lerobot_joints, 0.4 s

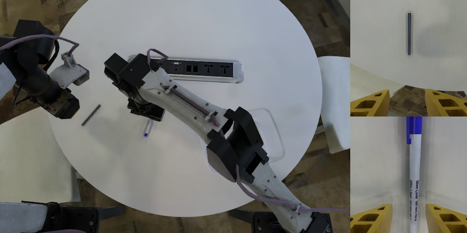R joints 51 150 139 -80 0 68, 310 81 27, -1 0 -100, -28 -96 0, 32. L joints -5 93 78 -75 1 29, 288 288 136, 0 0 -100, -55 -83 0, 35. Camera 71 -8 725, 31 2 -95, 3 -100 -1
{"right_j1.pos": 51.3, "right_j2.pos": 149.8, "right_j3.pos": 139.0, "right_j4.pos": -79.7, "right_j5.pos": 0.0, "right_j6.pos": 67.6, "right_grip.pos": 34, "left_j1.pos": -4.5, "left_j2.pos": 93.2, "left_j3.pos": 77.8, "left_j4.pos": -74.5, "left_j5.pos": 0.5, "left_j6.pos": 29.3, "left_grip.pos": 37}

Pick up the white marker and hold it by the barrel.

{"right_j1.pos": 51.3, "right_j2.pos": 149.2, "right_j3.pos": 135.1, "right_j4.pos": -77.3, "right_j5.pos": 0.3, "right_j6.pos": 68.0, "right_grip.pos": 34, "left_j1.pos": -2.1, "left_j2.pos": 91.0, "left_j3.pos": 81.8, "left_j4.pos": -79.0, "left_j5.pos": 2.1, "left_j6.pos": 31.8, "left_grip.pos": 42}
